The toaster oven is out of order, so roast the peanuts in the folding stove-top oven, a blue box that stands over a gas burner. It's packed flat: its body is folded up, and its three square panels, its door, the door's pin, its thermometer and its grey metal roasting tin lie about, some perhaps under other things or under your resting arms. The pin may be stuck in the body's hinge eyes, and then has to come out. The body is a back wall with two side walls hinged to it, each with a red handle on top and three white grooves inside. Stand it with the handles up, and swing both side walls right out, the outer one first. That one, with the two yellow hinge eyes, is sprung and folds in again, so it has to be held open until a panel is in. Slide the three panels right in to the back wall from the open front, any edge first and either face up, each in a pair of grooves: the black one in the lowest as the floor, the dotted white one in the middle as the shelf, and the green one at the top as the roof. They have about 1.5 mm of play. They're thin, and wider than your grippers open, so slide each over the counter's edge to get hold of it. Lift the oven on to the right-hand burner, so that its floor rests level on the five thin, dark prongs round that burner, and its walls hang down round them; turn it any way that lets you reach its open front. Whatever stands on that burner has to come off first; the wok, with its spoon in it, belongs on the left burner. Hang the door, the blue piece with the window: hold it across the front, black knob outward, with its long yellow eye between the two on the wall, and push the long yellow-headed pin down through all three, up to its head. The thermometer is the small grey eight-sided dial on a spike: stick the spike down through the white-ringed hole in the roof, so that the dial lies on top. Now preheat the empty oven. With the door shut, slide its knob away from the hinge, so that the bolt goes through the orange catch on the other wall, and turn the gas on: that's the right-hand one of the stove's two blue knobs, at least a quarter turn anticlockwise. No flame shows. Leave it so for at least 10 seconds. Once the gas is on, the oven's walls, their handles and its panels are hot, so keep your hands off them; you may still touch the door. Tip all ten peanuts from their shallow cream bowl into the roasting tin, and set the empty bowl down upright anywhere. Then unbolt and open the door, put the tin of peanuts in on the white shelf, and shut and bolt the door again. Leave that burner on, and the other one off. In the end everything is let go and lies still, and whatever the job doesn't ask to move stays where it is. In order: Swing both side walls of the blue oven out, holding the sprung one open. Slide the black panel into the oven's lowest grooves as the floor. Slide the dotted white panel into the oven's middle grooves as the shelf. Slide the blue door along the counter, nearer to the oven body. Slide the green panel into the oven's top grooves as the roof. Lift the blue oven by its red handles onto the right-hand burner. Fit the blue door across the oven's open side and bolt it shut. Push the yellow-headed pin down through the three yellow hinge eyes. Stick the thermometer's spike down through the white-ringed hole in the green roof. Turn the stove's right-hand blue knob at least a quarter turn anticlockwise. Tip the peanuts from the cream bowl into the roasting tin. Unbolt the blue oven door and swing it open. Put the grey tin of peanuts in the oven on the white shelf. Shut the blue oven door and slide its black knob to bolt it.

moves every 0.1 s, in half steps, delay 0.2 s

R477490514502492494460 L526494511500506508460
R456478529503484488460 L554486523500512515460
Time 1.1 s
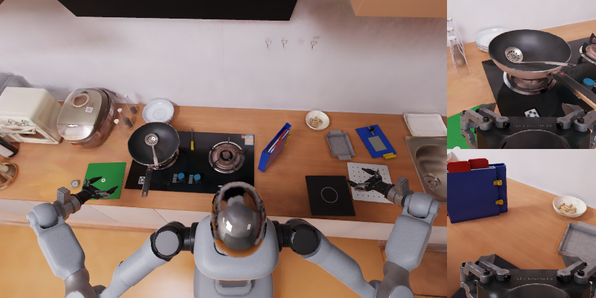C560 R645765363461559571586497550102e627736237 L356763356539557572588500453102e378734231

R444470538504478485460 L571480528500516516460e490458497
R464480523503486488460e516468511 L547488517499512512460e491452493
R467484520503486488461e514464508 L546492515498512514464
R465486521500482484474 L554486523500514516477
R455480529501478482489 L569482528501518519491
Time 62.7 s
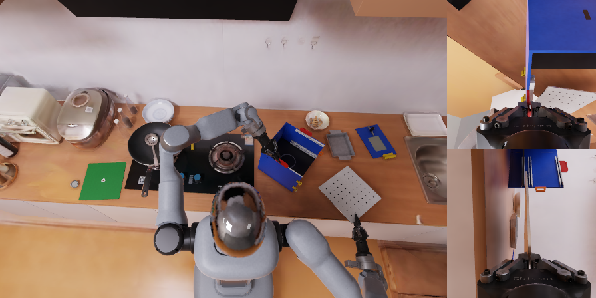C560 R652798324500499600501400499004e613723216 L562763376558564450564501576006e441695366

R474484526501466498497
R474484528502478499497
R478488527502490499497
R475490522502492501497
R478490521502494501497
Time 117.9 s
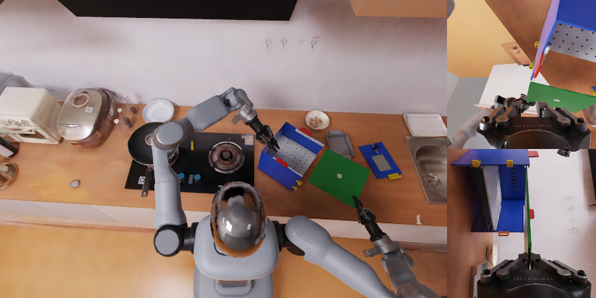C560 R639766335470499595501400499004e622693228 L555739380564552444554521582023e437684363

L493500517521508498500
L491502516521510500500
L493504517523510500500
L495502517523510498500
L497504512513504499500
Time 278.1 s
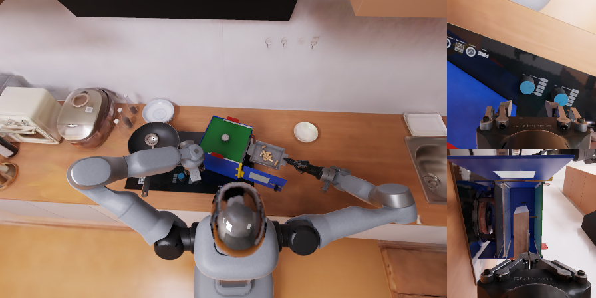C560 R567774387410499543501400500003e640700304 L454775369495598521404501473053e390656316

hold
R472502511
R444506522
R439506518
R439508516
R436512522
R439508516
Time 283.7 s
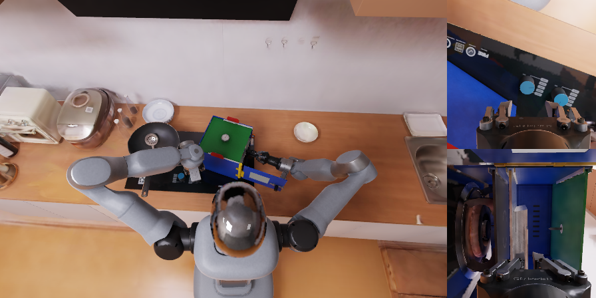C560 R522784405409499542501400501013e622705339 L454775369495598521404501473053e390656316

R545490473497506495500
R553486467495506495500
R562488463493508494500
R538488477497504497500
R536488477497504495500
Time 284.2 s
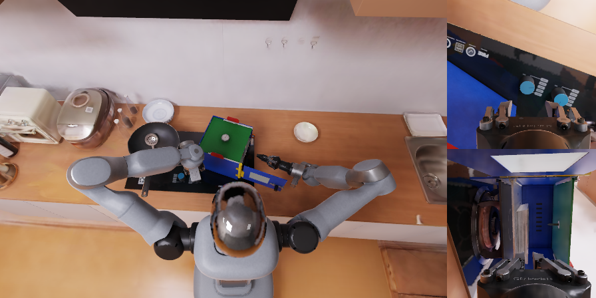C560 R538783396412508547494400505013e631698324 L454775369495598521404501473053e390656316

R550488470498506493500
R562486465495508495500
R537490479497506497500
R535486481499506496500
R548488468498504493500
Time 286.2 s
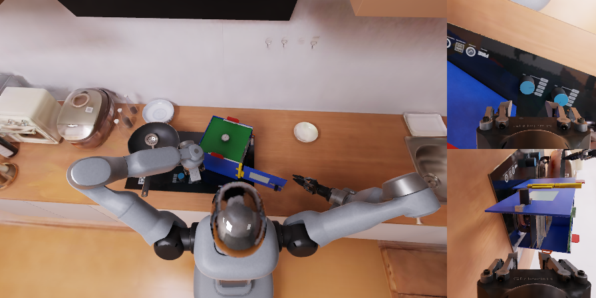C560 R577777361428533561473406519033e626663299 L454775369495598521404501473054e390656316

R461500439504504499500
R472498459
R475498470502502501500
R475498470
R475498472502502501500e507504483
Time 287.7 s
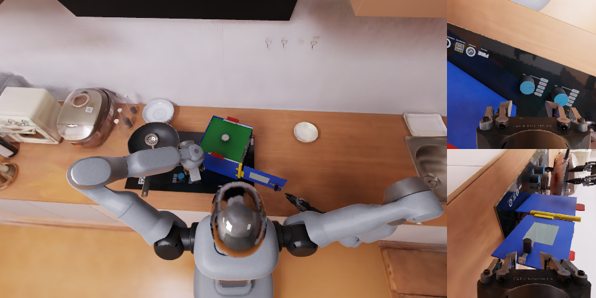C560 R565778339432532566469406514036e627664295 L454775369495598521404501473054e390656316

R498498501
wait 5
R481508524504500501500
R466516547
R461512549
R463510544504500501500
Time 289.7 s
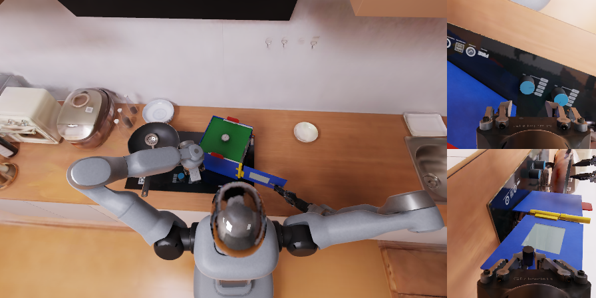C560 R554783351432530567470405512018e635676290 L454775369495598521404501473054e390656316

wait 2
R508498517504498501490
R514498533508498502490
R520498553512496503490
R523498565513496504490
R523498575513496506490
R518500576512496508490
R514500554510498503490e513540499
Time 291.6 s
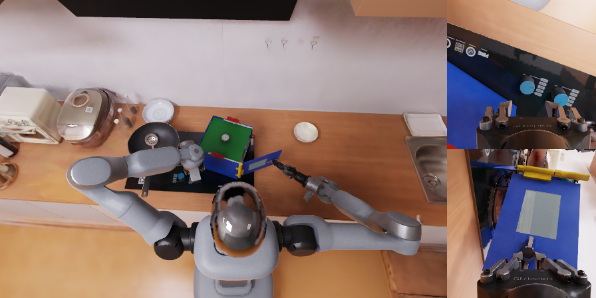C560 R555783390421506561487401494018e643718281 L454775369495598521404501473054e390656316

R476498562500498508490
R483498547502500507490
R479498544501500504490
R468500555498498506490
R476500541498498506490e478562521
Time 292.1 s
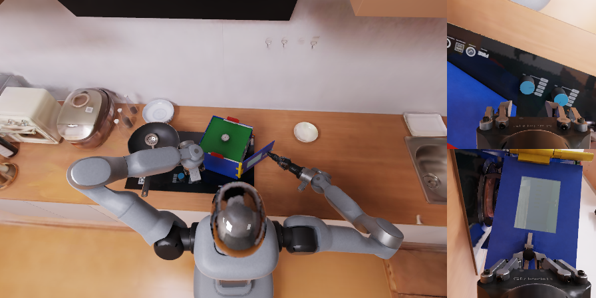C560 R549782401420502560493401493018e639740281 L454775369495598521404501473054e390656316

R471500538498498506490
R461500543496498505490
R467498536
R472498525497498503490
R471500523
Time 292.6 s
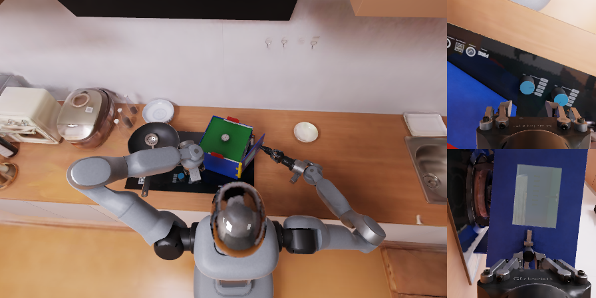C560 R541782411418499557498400495018e634754287 L454775369495598521404501473054e390656316

R471500523497500503490e492510529
R476500518e496502528
R485500510498498501490
R487500509
R487500509
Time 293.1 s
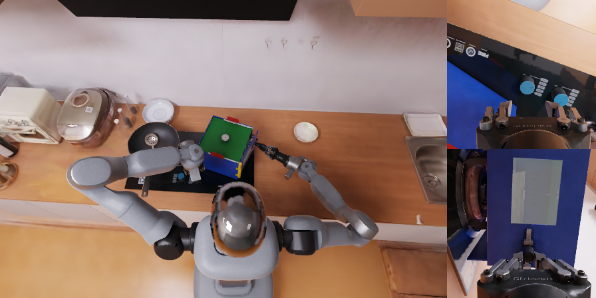C560 R535782415417499556500400498017e631757293 L454775369495598521404501473054e390656316

R488500507
R488500507498500501490e500496515
R488500507e501492517
R488500507
R492502506
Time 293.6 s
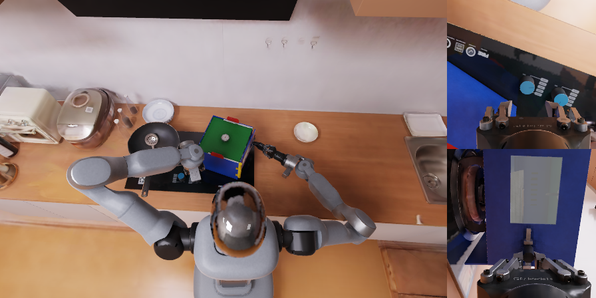C560 R532782417417499556501400500017e630758295 L454775369495598521404501473054e390656316

R495502503
hold
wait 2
R497500503
R493500502
R497500510
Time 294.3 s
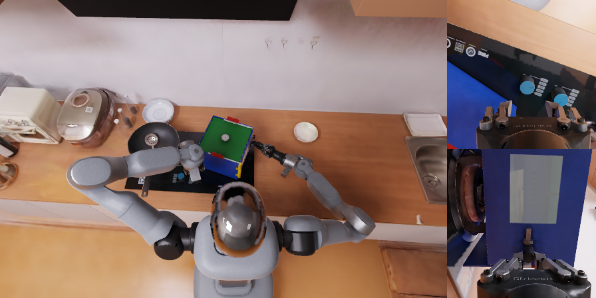C560 R531782418417499556501400499017e630758297 L454775369495598521404501473054e390656316

R503500518
R508500523
R508500523e500494523
R504500514e501490517
R501500504
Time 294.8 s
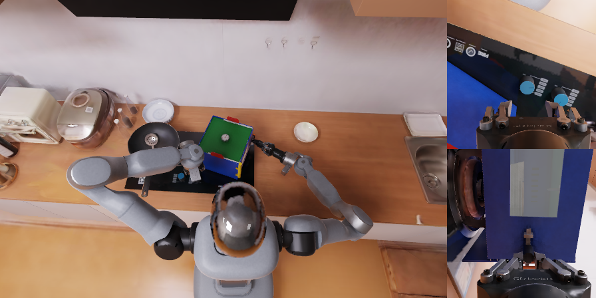C560 R531782422417499556501400500017e629759299 L454775369495598521404501473054e390656316

R500500500500498500520
R500500500500498500520
R500500500500500500516
R500500500500500500505
hold
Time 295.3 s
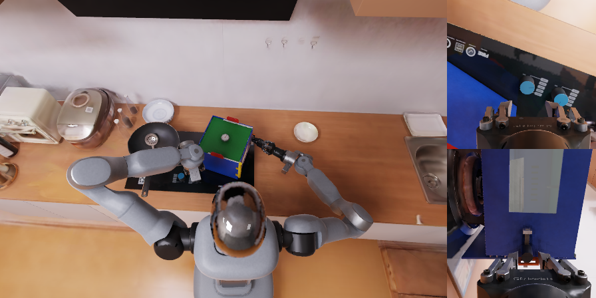C560 R532782422417499556501400499035e630757300 L454775369495598521404501473054e390656316

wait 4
R525500484
R551500466
R565504460
R539504473
R537504473
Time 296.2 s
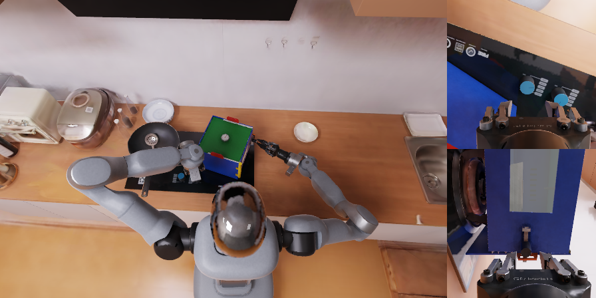C560 R540782417417498556501400499036e633753296 L454775369495598521404501473054e390656316

R550498464e525450476
R560502463e527442476
R539504473
R529504477
R529502477
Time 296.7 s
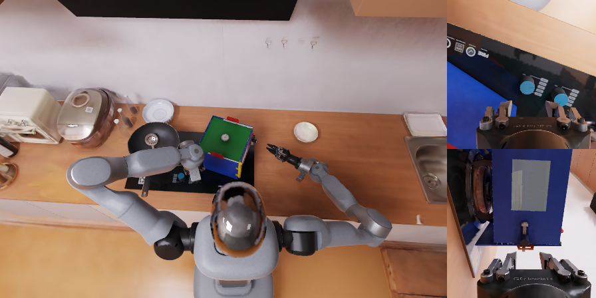C560 R551782410417499556501400499036e638743290 L454775369495598521404501473054e390656316

R531504479
R525504484
R522504488
R517504490
R515504492
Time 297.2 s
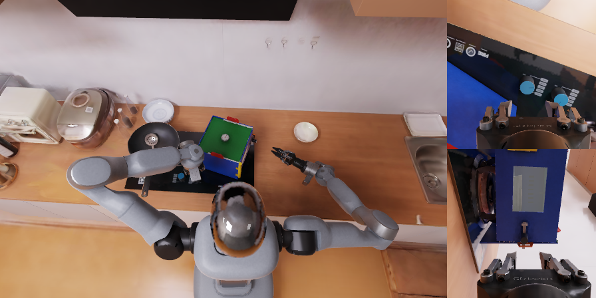C560 R557782405417498555501400499036e640738288 L454775369495598521404501473054e390656316

R512504493e506480502
R512504493e505480504
R514502496
R514500496
R509502496
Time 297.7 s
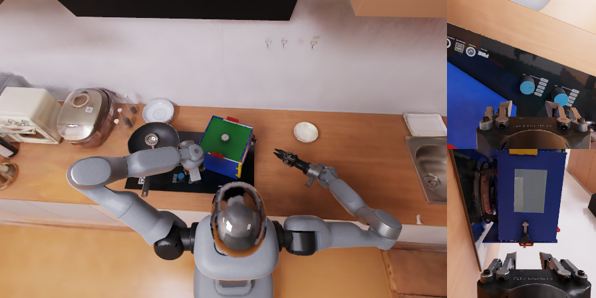C560 R560782403417499555501400499036e641735287 L454775369495598521404501473054e390656316

R505502497
hold
hold
hold
hold
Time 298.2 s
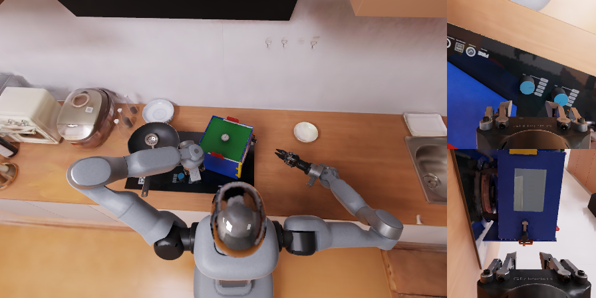C560 R561782403417499555501400499036e641734287 L454775369495598521404501473054e390656316

hold
hold
hold
hold
hold
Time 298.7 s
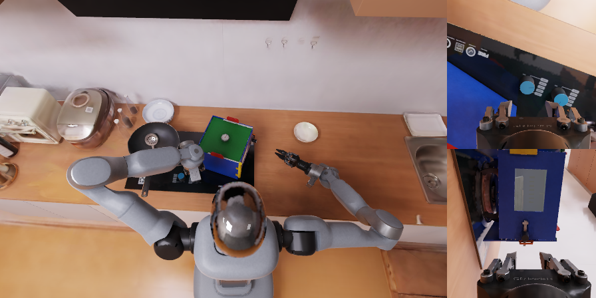C560 R561782403417499555501400499036e641734287 L454775369495598521404501473054e390656316

hold
hold
hold
hold
hold
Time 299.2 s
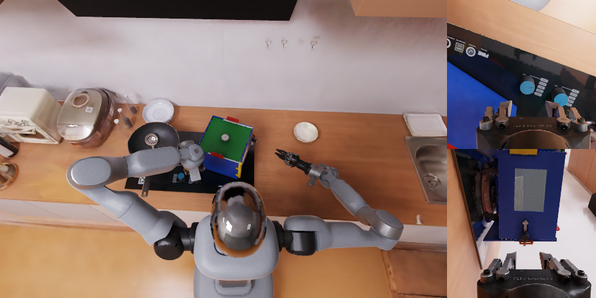C560 R561782403417499556501400500036e641734287 L454775369495598521404501473054e390656316

done
